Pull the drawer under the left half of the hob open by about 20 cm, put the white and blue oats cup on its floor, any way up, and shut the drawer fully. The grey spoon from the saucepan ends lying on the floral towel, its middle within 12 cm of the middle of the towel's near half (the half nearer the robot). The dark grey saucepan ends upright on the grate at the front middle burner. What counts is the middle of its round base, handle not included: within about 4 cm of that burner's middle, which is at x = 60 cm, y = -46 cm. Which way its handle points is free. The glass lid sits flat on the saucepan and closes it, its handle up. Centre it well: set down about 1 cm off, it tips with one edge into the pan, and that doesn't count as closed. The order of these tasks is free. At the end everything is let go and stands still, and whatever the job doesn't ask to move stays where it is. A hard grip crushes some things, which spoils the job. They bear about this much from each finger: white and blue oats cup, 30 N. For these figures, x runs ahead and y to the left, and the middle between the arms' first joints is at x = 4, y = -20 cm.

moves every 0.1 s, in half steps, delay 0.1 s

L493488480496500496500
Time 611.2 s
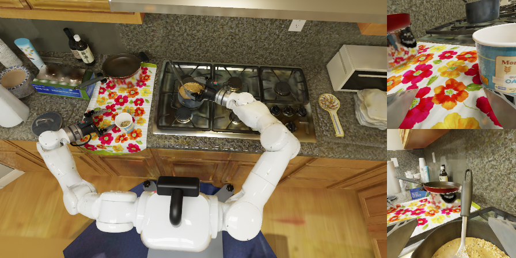C563 R496729431416514552553507584086e576678327 L391765403570532564560521423087e384741291

L484474461490500494500
L473456431484498491500
L469444407481498487500e456458424
L495462394484500491500e467468397
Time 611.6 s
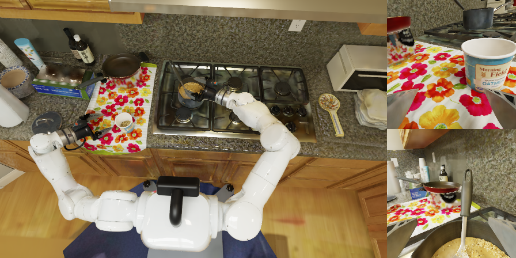C563 R496729431416514552553507584086e576678327 L388756389573531561562507422087e381739281

L520488387484502495500
L555512397492504496500
L576532408
L586540412e544516386
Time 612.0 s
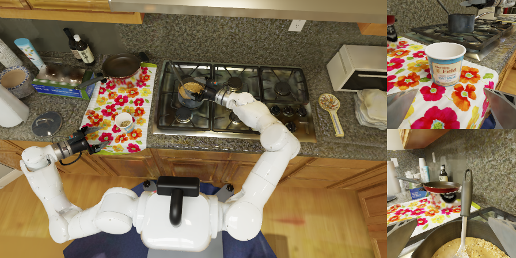C563 R496729431416514552553507584086e576678327 L395756371574534557561500421087e381738263

L586540414500502498500e544498384
L588550420500500500500
L587556430
L585572444502490496500e574498410
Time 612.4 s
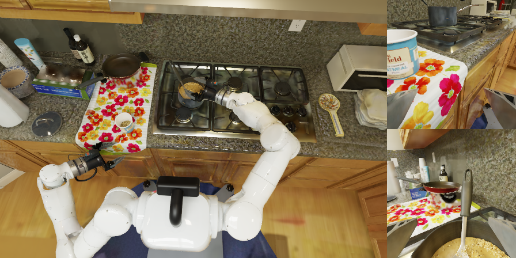C563 R496729431416514552553507584086e576678327 L415767352574534557561501421087e394742240

L584584460504486494500e576492416
L584594466502484492500
L581596478502480492500
L579596484502478492500
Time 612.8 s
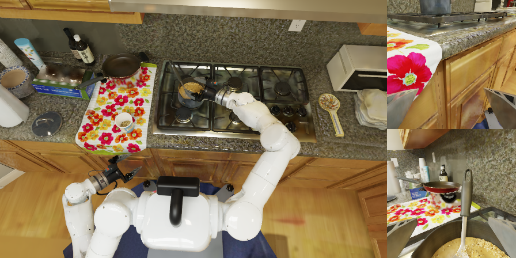C563 R496729431416514552553507584086e576678327 L429783347569531566568502427087e409743228

L581594484504480492500
L577584514504484492500
L570574543500488494500
L551540554502494496500
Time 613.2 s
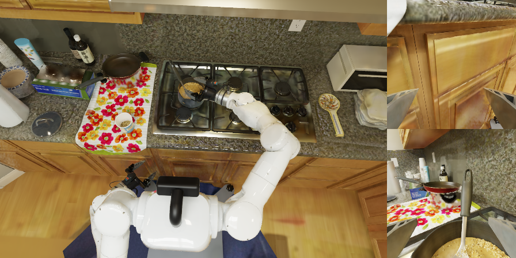C563 R496729431416514552553507584086e576678327 L444802348561527574577500436087e425747225

L530520545
L511508525
L504502508
hold
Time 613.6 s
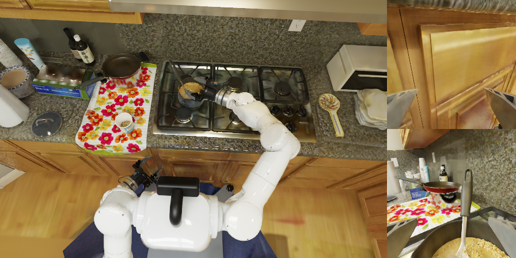C563 R496729431416514552553507584086e576678327 L450806355560525576578500438087e428752230

hold
L505496516
L510488534
L514480545
L516482545
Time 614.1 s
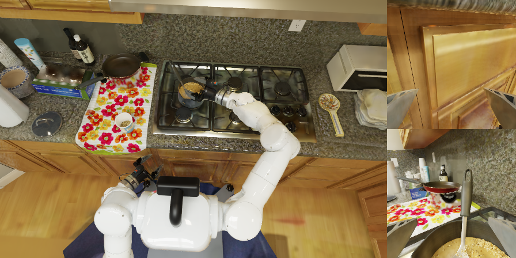C563 R496729431416514552553507584086e576678327 L451805359560526576578499438087e428754232

L518488535
L517494527
L527496513
L534498502
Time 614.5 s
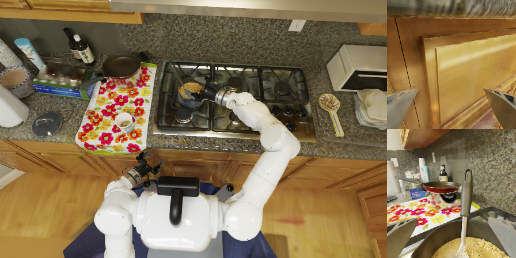C563 R496729431416514552553507584086e576678327 L454804366560526576578500438087e428756235

L536498496
L534500496
L531498480
L528496467
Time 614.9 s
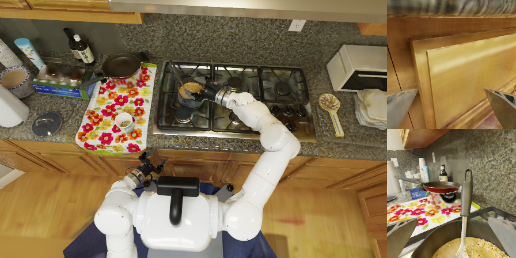C563 R496729431416514552553507584086e576678327 L457804366558526577580501440087e431756234

L526496453500506498500
L525496447500508498500
L525496431500508496500
L524496417500508496500
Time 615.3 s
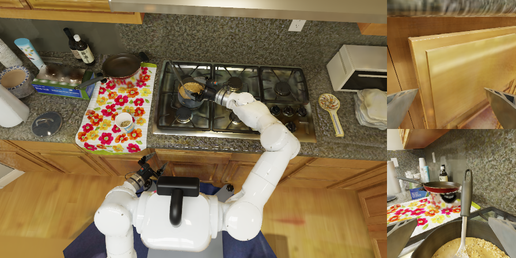C563 R496729431416514552553507584086e576678327 L457804359557527578580502441087e432751228

L524496411500506496500
L524496411498506496500
L524496411498508496500
L524498411500508498500
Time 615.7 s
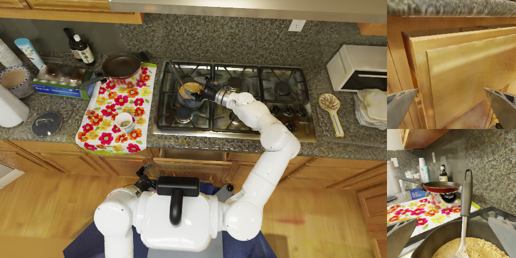C563 R496729431416514552553507584086e576678327 L456804343557526578581501441087e435742219

L524498411500508498500
L524496409498508496500
L522496409498508496500
L522498411500508496500
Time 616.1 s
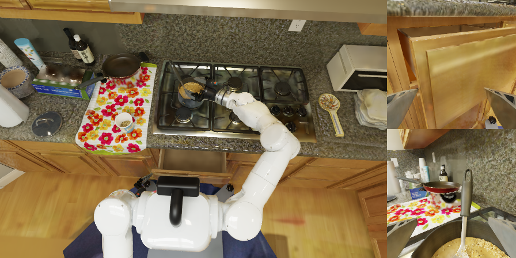C563 R496729431416514552553507584086e576678327 L455804325557527578581501441087e438732211

L524498423500508498500
L525498435500508498500
L510498459500508496500
L493498480500508496500
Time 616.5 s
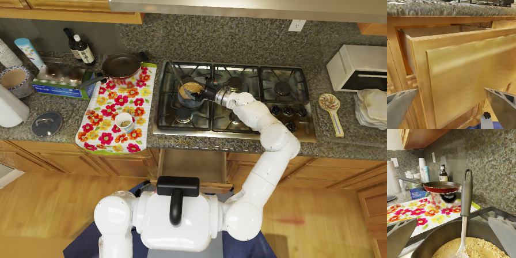C563 R496729431416514552553507584086e576678327 L454804314557526578581500441087e438726208

L484498493500508500500e488510505
L474500499e492512504
L478500503
L492502498
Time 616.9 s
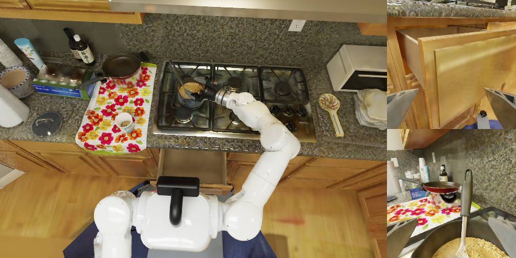C563 R496729431416514552553507584086e576678327 L451803314560526576578500438087e436727209

L500500500
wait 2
L474494505
L448492509
L413486516
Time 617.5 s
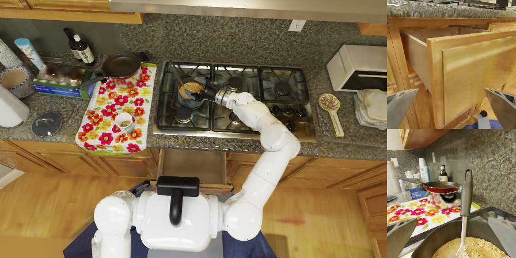C563 R496729431416514552553507584086e576678327 L448803314560525576578500438087e433727209

L391478523
L392456537496504504500
L402440547494506506500
L425418556496510508500e433488517
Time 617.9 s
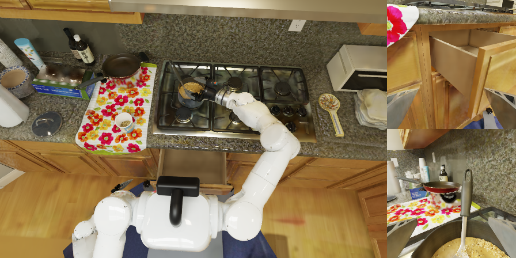C563 R496729431416514552553507584086e576678327 L424794322560528575578499438087e417727213

L441408561493510510500e437488519
L451400566493512512500
L457398566493514514500
L467398566487516519486
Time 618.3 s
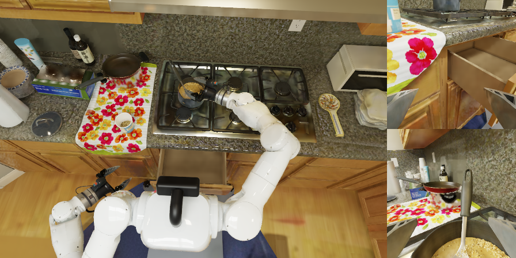C563 R496729431416514552553507584086e576678327 L414777333562536569575499433087e405724217

L475396567485518521486
L485394571483522525477e400474583
L490394573479522529484e395470607
L496402590481522531480
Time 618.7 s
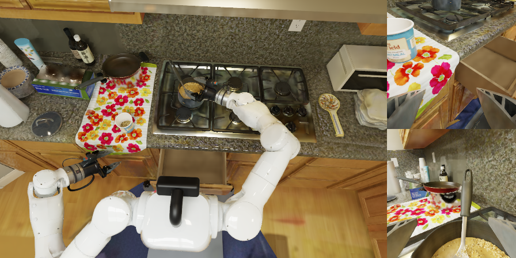C563 R496729431416514552553507584086e576678327 L408754348563557553566498425060e383715235

L499418602480524533487
L509454612480522533490
L518482621482520533500e455434686
L516500589485514523500e483452643
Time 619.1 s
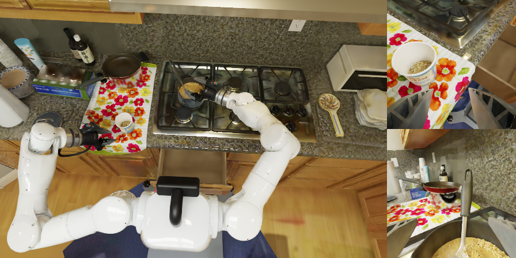C563 R496729431416514552553507584086e576678327 L407744367555575538557500418045e368704261

L515500563491510514500
L505506530494504508500
L504504508
L498504498
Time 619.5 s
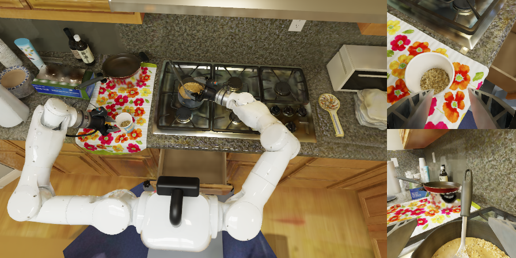C563 R496729431416514552553507584086e576678327 L409744378549582530552500415044e366697280

L500504498
hold
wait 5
L512522507500500500492
L527544517500500500492
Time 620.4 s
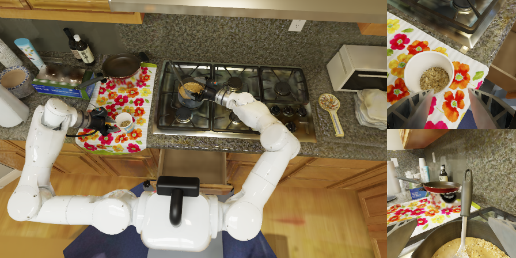C563 R496729431416514552553507584086e576678327 L409745379549582530552500415042e366697280

L535552516498502500491
L535548514500502500495
L529542513
L525538511
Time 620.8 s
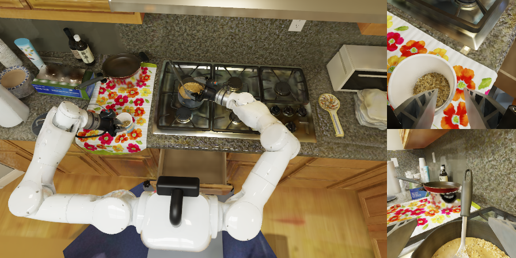C563 R496729431416514552553507584086e576678327 L416756382549582531553500415032e366696282

L514520507500502500492
L506506502500502500492
L502500502500500500484
L500500502500500500484
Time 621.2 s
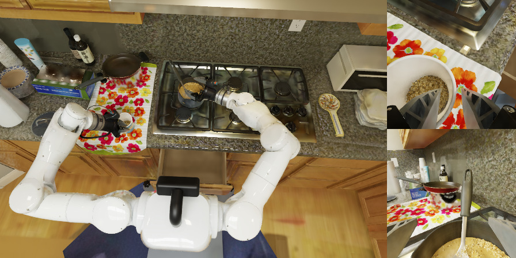C563 R496729431416514552553507584086e576678327 L418758383549582530552500415023e366696283

L500500502500500500487
L500500502500500500491
L500500500500500500494
hold
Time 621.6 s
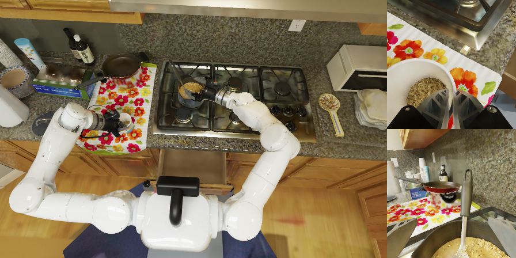C563 R496729431416514552553507584086e576678327 L418758383549582530552500415004e366696283

hold
hold
L506480496
L512460491
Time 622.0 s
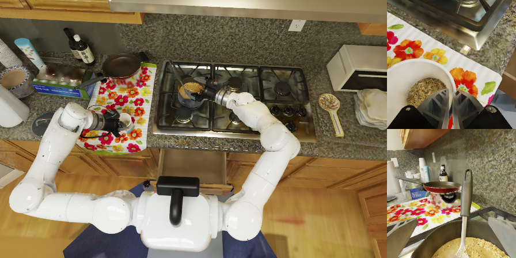C563 R496729431416514552553507584086e576678327 L418758383549582530553499415004e366696283

L522432491
L525416489
L522428493
L516448495
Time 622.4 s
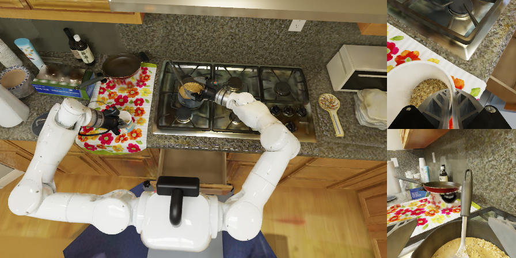C563 R496729431416514552553507584086e576678327 L422746380549582529553499415003e366695283

L508474498
L504488502
L502496502
L500496502
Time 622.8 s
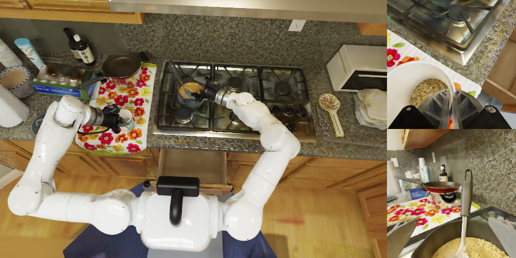C563 R496729431416514552553507584086e576677327 L423741380549582530552499415003e366695284

L500496502
L500496502
L500496502
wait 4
R521492487 L523500487500510500497
R541482474 L547500476500518500498
R574474452 L584502458500530500498
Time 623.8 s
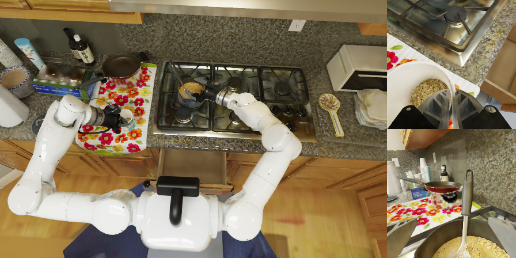C563 R499727429415514552553508585086e580675323 L427741378551582527547500412003e367694285

R593470433504502498500 L608504447500540500497
R598480417506502494489 L617508438500544502498
R589488405508502492489 L617512436498544502498
R583496398510504492485 L613520430498538500498
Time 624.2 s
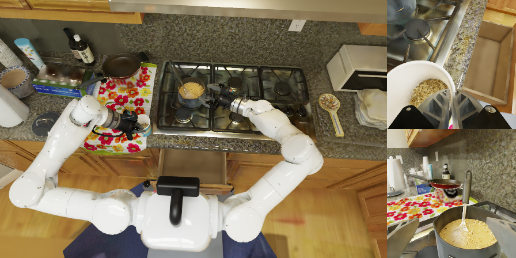C563 R515725415416516552553503585079e590671310 L447741368556582514524500403003e368691290

R579498396512504491490 L606530425500532500498e511470527
R577498394510504492486 L594544415500522500498e504480510
R577496396512504493490 L580554410498512502498
R573496398512504493485 L571566406498506502498
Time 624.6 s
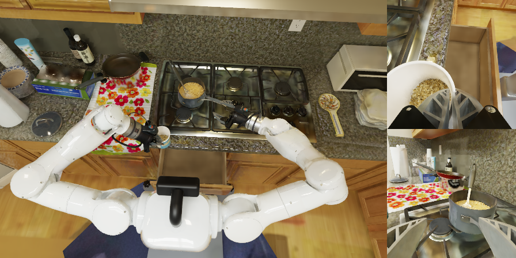C563 R531728392418520554554493584060e601668288 L468747353558582504505501400003e369688295

R569498396512502491490 L565576407
R561512395511504489486 L554596427
R557532395509506484490 L544612452
R545556392503506482486 L533624474
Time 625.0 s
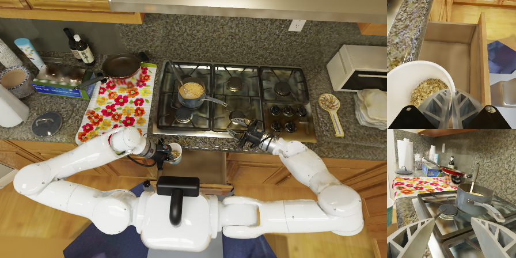C563 R545732368421521558554480582039e602663268 L482767339557582504504502400003e371690298

R535570394501506482490e478468457 L525630487
R529578392499508482486e488486455 L514620501
R525568399501508486490 L508606508e542488572
R525570399501508486487 L503596514e545482570
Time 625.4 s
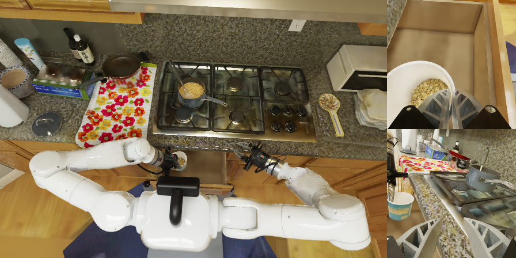C563 R550745349426530560554473580024e598657261 L486788339558581503504501400003e375692309

R525574399501508484491 L495596514
R519572399503510486490 L496580504
R517572403503510486494 L498566496
R497582406501510488491 L500544494e534490536
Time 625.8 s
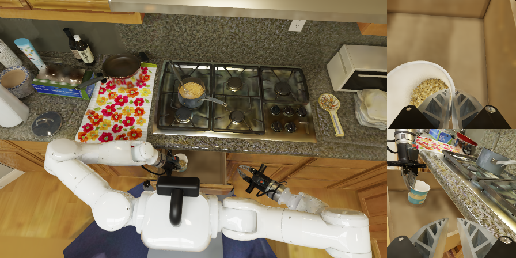C563 R555760328434537565554463576007e598659256 L486805342557582502503501400003e382692320

R479600397501510488494e546564612 L498530496e534476536
R451612394504510492500e560614583 L496516498500502502530
R431614397508510496500e562654539 L496508496500502500530
R424612416504512502500 L498502498500500500521e517480515
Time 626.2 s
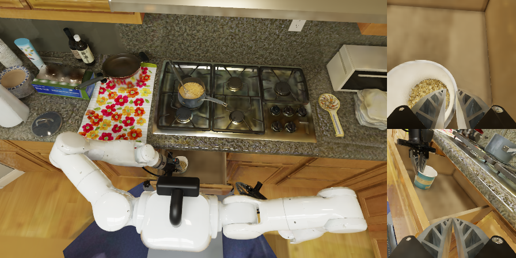C563 R552778313442540572554452570000e605671269 L486810341557582502502500400020e387690325

R431612443506512500500 L498502498498498500505e523474519
R439612473508510500500
R446612493508510502500 L498502498
R464586508508508502500
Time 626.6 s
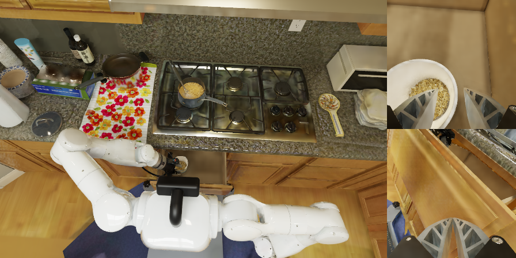C563 R540801303449537577557448563000e610701263 L486810341557582502503500400033e390687327

R475558513506506502500e480570457 Le523476517
R491528512e488530469 Le523476517
R498510496 L496504500
R500502494
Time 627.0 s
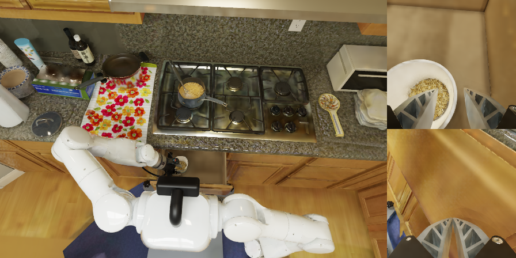C563 R536811306451534580560446559000e607715256 L486810341557582501503500400033e392685328

hold
hold
hold
hold
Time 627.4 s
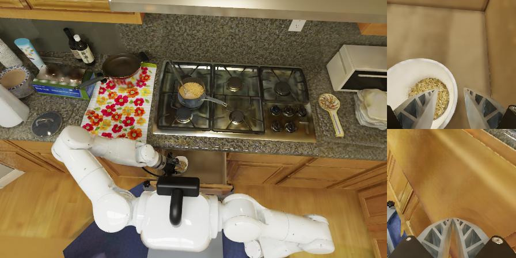C563 R536811305451534580560446559000e607715256 L486810341557582501503500400033e392685328

hold
hold
L488476499
L476452497
R501500518 L464416498
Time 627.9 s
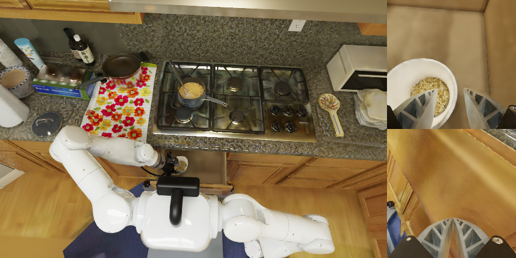C563 R536811305451534580560446559000e607715256 L484807341557582501503500400033e390682325

R502500538 L458390500
R505498564 L464374508502500500500
R506496576e502494502 L469372512
R508494586e502494502 L479372531510506504500
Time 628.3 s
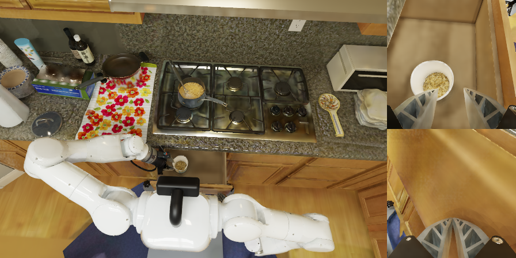C563 R536812312450535579559447561000e607715257 L476785341556583501502500400033e381671309

R513490595 L486378549516510509500
R509490594 L497388568523516519508
R509490596 L504396584527520527508
R509488598 L509402592531522528509
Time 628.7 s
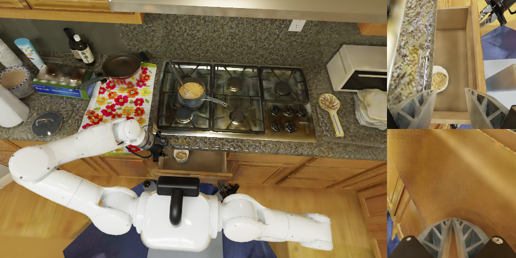C563 R537813328450536579559447561000e607715258 L473761353548587507493511401038e382660301

R509488600 L511408596532522530505e571432521
R509490600 L509416600532524532507
R509490600 L513420603534526532505
R509488594 L511434604534526534505
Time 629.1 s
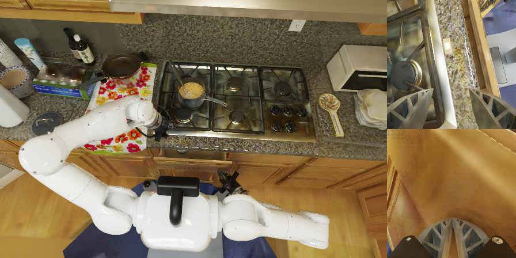C563 R538813345450536579559447561000e607718261 L475742373531593521473530409047e397646305

R510488590 L511444606534526534500
R508490572 L509460606534526534500
R507490558e492522498 L509470606534524532500
R506492544e492520496 L509478606532524532500
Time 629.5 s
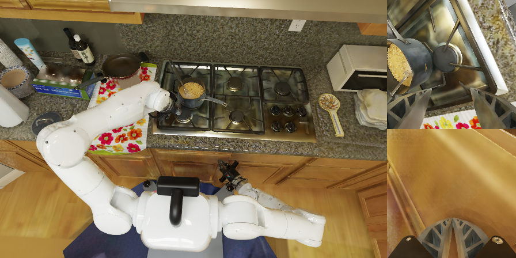C563 R539812360450535579559446561000e605723262 L476730399513589543445543428051e415639310

R506494538 L507482606532526534500
R505496524 L505486608534524534500
R505496514 L505486606534524532500
R513492487 L507486604532524532500e548518534
